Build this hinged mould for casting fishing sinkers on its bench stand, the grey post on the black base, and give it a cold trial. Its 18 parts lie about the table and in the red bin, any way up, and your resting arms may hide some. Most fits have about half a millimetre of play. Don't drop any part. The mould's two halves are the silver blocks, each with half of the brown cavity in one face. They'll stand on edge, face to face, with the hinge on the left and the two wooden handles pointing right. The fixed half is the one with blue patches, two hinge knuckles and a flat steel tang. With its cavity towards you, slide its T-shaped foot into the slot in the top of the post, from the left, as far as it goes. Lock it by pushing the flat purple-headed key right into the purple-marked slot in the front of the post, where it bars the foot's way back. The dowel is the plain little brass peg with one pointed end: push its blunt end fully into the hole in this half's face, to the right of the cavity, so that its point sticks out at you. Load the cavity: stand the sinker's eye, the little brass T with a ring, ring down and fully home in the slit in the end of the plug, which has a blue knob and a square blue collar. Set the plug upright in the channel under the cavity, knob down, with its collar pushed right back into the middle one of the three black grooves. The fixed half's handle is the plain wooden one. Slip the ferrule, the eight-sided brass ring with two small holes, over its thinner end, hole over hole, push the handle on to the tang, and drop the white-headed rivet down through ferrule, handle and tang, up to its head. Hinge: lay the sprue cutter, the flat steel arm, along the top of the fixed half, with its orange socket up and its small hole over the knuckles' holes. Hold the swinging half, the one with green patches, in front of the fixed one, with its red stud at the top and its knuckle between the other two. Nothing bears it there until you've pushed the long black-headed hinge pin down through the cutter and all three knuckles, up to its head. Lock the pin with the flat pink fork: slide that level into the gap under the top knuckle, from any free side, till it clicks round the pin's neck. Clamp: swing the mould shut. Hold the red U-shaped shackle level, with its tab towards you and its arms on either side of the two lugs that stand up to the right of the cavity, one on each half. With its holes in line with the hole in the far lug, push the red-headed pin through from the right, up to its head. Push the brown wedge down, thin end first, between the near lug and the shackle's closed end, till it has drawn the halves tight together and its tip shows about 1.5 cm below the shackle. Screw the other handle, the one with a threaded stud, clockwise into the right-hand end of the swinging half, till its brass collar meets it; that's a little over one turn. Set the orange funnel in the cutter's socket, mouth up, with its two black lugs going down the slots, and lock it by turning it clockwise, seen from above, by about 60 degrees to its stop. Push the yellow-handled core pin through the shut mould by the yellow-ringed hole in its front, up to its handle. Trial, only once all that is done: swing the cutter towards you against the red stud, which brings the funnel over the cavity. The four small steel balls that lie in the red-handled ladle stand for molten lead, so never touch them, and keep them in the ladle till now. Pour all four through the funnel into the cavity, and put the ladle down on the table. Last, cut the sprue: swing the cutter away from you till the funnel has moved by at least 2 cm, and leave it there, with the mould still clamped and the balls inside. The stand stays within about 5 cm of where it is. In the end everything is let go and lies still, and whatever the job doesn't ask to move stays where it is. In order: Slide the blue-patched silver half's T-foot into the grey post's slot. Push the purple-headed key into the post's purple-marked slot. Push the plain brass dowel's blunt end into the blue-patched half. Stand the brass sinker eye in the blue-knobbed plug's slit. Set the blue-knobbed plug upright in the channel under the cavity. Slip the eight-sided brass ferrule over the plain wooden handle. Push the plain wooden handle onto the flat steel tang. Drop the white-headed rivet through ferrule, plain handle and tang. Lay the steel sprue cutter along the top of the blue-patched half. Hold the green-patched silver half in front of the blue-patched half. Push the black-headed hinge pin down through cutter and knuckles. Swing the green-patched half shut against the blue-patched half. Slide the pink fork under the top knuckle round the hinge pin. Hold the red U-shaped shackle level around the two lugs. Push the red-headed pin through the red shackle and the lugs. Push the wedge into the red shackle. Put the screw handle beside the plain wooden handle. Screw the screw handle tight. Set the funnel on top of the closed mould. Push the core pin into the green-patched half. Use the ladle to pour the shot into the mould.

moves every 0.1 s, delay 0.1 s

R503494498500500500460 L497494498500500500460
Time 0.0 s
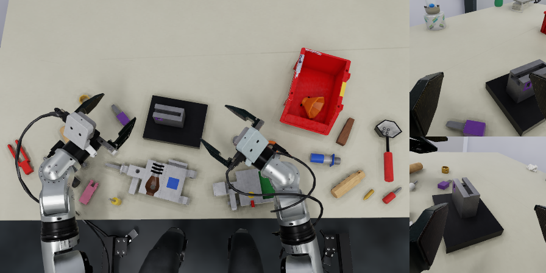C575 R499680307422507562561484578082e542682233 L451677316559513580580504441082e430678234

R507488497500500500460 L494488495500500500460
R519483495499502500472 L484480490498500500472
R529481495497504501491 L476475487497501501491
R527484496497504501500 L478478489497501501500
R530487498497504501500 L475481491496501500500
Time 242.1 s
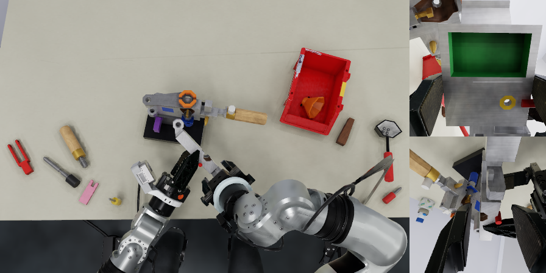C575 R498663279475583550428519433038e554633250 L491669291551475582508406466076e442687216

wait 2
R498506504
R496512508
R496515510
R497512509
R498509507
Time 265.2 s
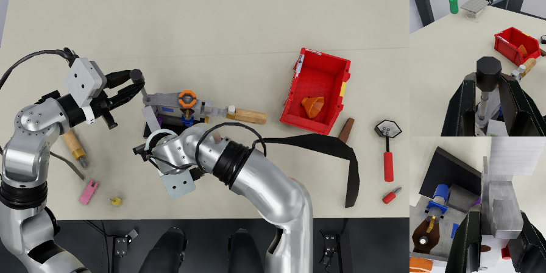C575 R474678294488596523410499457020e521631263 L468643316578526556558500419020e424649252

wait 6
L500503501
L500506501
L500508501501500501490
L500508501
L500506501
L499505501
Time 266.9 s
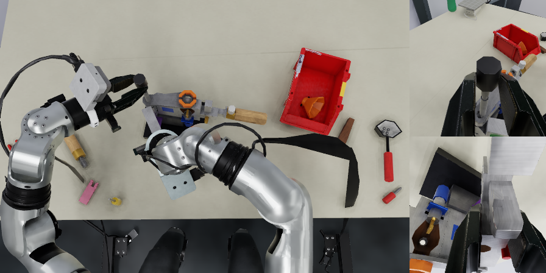C575 R474678294488596523410499457020e521631263 L469647315579526555557500418020e423651251

L498501501
L498501501
L499501501
hold
hold
hold
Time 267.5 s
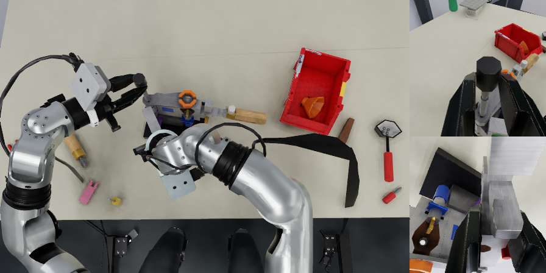C575 R474678294488596523410499457020e521631263 L468647316578526556558501419020e423651251

hold
L499500500
hold
L499500500
L499501501
L499502501
L500503500
L501504499
L501504499
L501503499
L501503500
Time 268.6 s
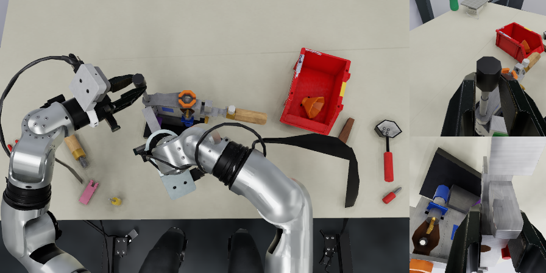C575 R474678294488596523410499457020e521631263 L468648316578527556558501419020e423652251

L501503500
hold
hold
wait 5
L500502499501501501490
L500505499
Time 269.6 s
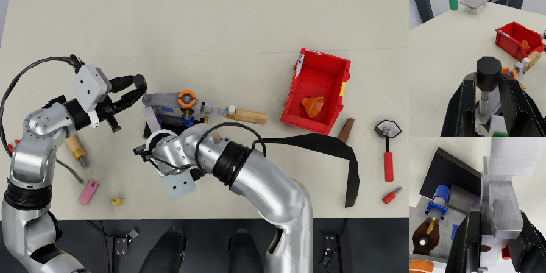C575 R474678294488596523410499457020e521631263 L468649316578526556558501419020e423652250

L500507499502500500490
L499508499
L499508500
L499505500
L499506501
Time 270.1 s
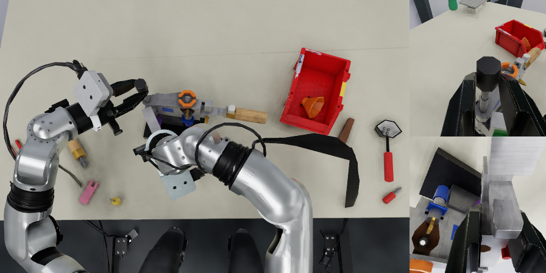C575 R474678294488596523410499457020e521631263 L468652315579525556557502418020e423654249

L499507501
L499507501
L499508500
L499508500
L499507500
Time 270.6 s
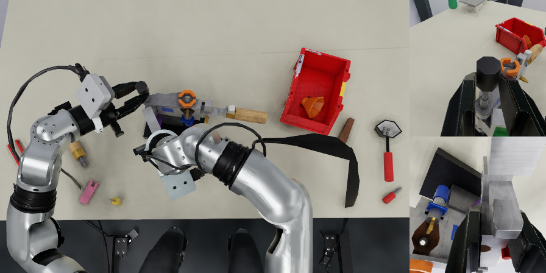C575 R474678294488597523410499457020e521631263 L468655315579525556557502418020e423656248

L499508500
L499511500
L499512501
L499515501497499501490
L498517500496499501490
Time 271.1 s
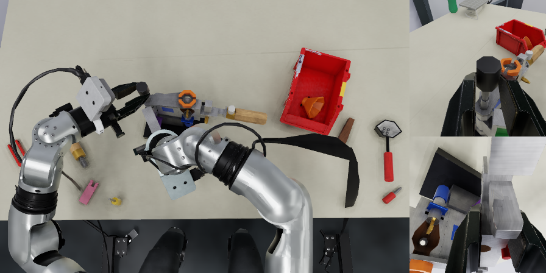C575 R474678294488596523410499457020e521631263 L469655315580522556557504418020e423657248

L498518500496499501490
L497521500495499502490
L497523500494499502490
L497525501494498502490
L500500500500500500490
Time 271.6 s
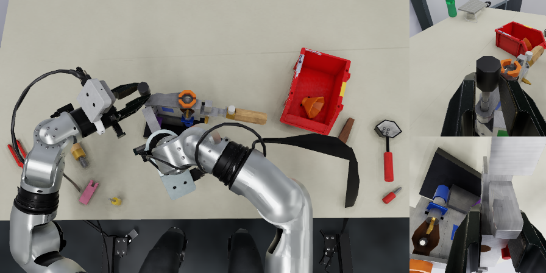C575 R474678294488596523410499457020e521631263 L469655315581520556556506417020e423658247

L500500500
L500503500
L500504500
L500504500
L498504500498499499490
L497504500497499498490
L498505500497499498490
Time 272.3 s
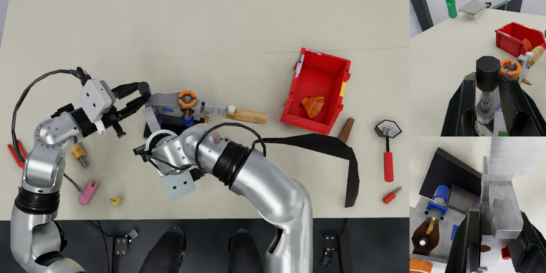C575 R474678294488596523410499457020e521631263 L469655316581519556556507417020e423659247

L498506500
L498506500
L498505500
L498504500
L499503500
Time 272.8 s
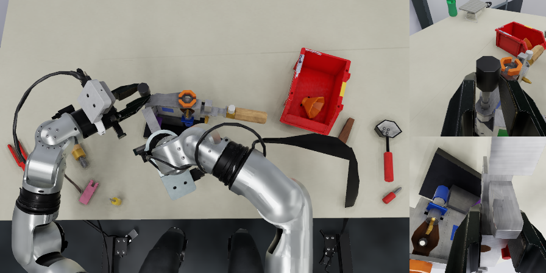C575 R474678294488597523410499457020e521631263 L469656316580519556557505418020e423660247

L499502500
L499502500
L499502500
L499502500
L499502500
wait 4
L500503500501500499490
L500506500
L500507500502499499490
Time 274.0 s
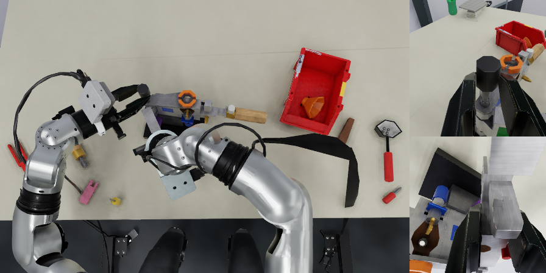C575 R474678294488597523410499457020e521631263 L468658316580519556557503418020e423660247

L500503500
L501504500
L501506501
L500507501
L500510501
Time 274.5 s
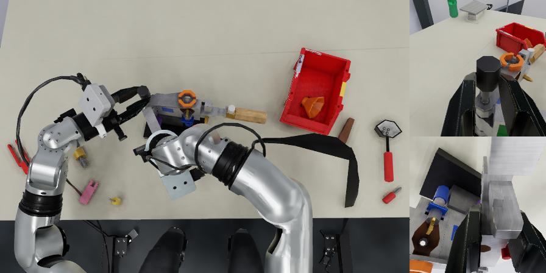C575 R474679294488597523410499457020e521631263 L468659316580516557557504418020e423662246

L500513500
L500513500
L500516500498499502490
L500519501497499502490
L500500500500500500490
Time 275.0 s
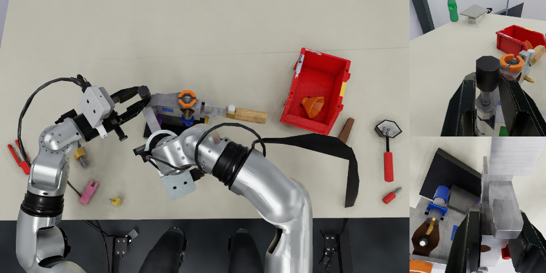C575 R474679294488597523410499457020e521631263 L468659316581513557557506418020e423663245

hold
hold
hold
hold
L501498500502500500490
R499499500 L501498501
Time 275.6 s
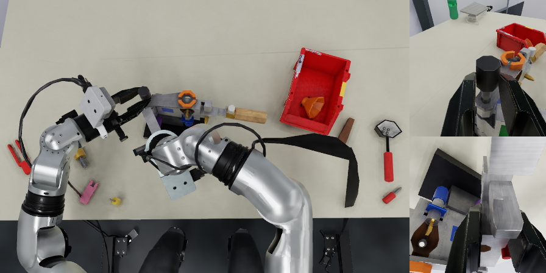C575 R474679294488597523410499457020e521631263 L468660316581514557557504418020e424663245

L501500501
L501503501
L500505501
L500507501
L500509501
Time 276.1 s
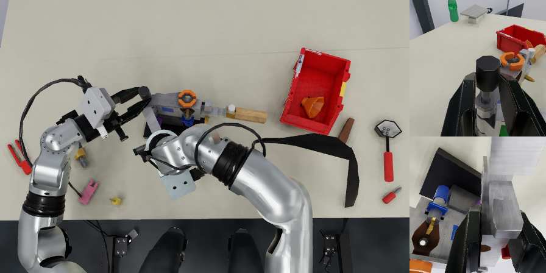C575 R474678294488596523410500457020e521631263 L468660316581513557557506418020e424664245

L500511501
L500513501
L500515500
L500518500497499500490
L500519501496499501490
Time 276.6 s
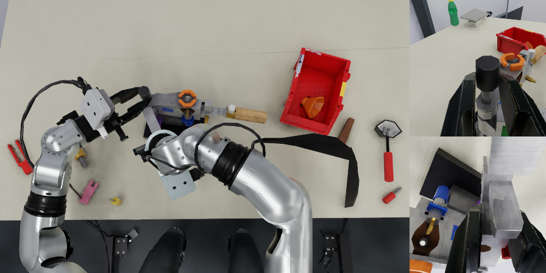C575 R474678294488597523410500457020e521631263 L469660316581510557557508418020e424664245

L500521501495499501490
L500523500495499502490
L500522500495499502490
L500522500494499502490
L500521500493499502490
